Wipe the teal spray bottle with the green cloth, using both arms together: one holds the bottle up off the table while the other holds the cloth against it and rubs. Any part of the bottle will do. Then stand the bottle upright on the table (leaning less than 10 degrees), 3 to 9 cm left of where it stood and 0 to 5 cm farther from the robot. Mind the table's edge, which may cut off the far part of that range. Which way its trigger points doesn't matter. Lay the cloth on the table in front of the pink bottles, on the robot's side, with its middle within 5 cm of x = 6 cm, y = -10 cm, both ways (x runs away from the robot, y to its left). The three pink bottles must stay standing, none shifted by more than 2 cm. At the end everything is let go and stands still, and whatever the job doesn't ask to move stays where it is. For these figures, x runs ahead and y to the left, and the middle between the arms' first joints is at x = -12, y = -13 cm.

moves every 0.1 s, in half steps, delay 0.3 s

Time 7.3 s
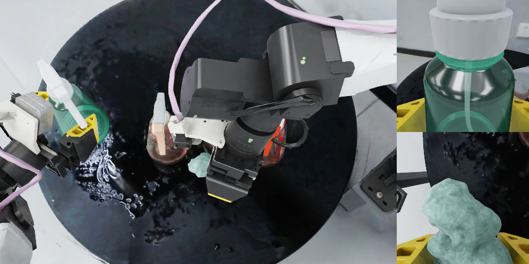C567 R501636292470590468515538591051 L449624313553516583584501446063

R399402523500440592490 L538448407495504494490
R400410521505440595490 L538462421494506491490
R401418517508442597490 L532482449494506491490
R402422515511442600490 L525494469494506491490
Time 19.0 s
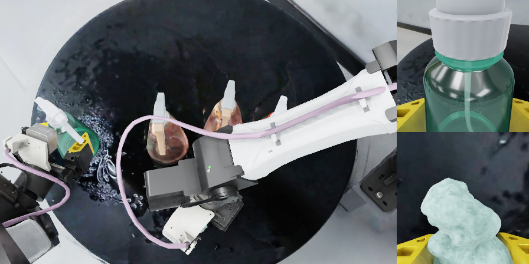C567 R500679287498600499420499560051 L434664321535517592593497465062

R526516509505498489490 L506506495
R526514509504498491490 L506506495
R522510506503498492490 L505508496
R515506503502498494490 L504506498
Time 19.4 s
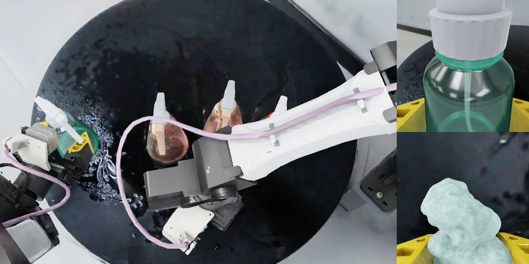C567 R500679287499600500420499560051 L434664321535516592594498465062

R507500500
hold
hold
hold
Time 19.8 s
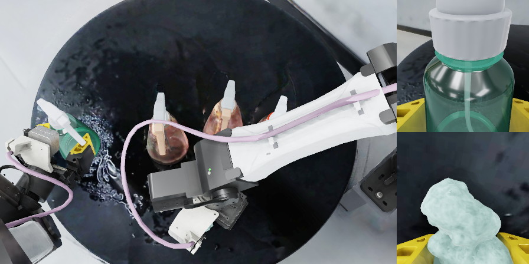C567 R503681288502600502419501559051 L435665321535516592593498464062

R497498500500500500531 L498500499500498500533
R497498500500500500531 L498500499500498500533
R497498500500500500527 L500500500500500500528
R496498499
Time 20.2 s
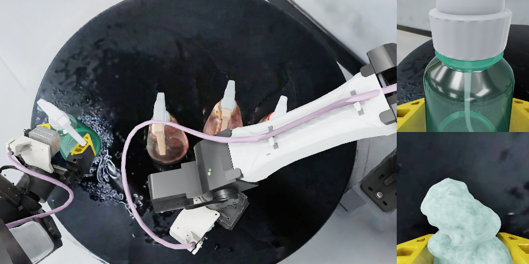C567 R503681288503600502419501559054 L435665321535516592594498465066

R496498499
R496498499
R496496499
R496472499 L489500475
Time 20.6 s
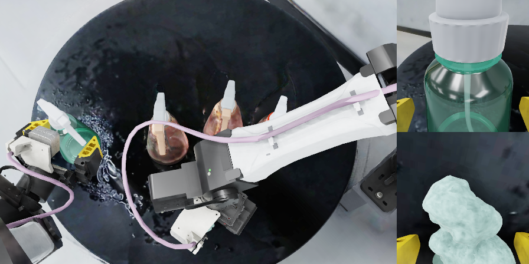C567 R503681288503600502419502559081 L435664321535516592594499465094

R496448499 L480498449
R497412500 L469486413494486501500
R503382502 L456464391495472504500
R509384501 L460444409497468510500
R515392503 L463444439499468512500
R519426504 L477466471499478509500
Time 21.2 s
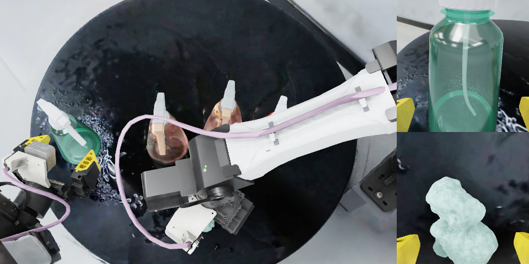C567 R501673287504600502419502559081 L432667309529520593596493472094

R519456504 L486488485496486505500
R516474505 L492496494498494503500
R509476501 L492494497
R504476501 L495492496
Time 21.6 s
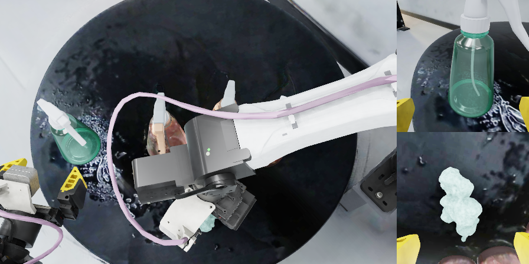C567 R501663287504600502419502559081 L429660302516521596599497484094

R502476501498500506500 L494490498
R500478500500500507500 L494490498
R500482500498500506500 L496490499
R502492501 L497494498
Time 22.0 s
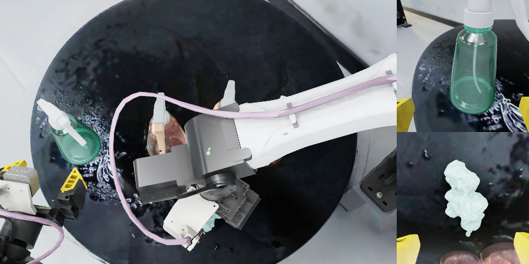C567 R503662288505600502419503559081 L428661301516522596599497485094

hold
R503508500
R503510500
R502508501
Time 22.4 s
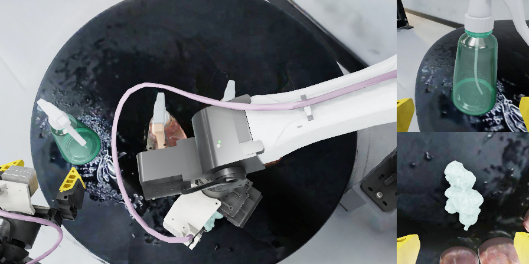C567 R502658288501600501419500559081 L428660301515522596599499485094

R500508500
R498506499
R498504499
R498504499
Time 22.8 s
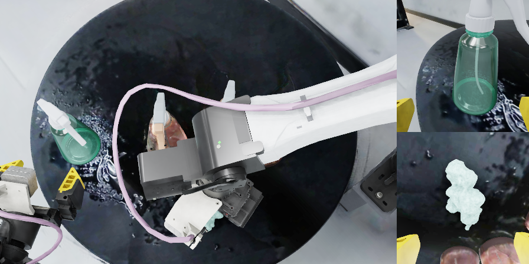C567 R503659288502600502419501559081 L428660301515522596599499485094

hold
hold
hold
hold
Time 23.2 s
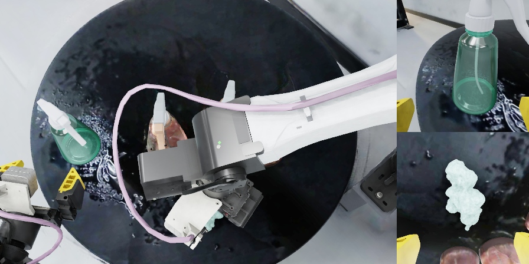C567 R503659288502600502419501559081 L428660301515522596599499485094

hold
hold
hold
hold
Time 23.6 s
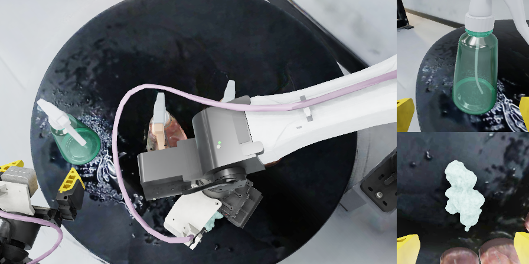C567 R502659288502600501419501559081 L428660301515522596599499485094

hold
hold
hold
hold
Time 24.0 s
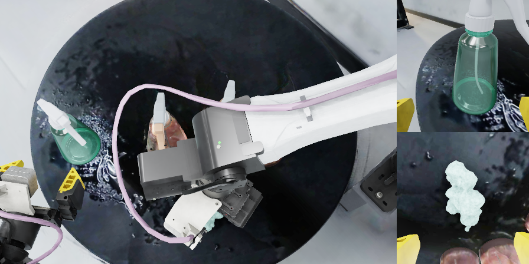C567 R502659288502600501419501559081 L428660301515522596599499485094

done
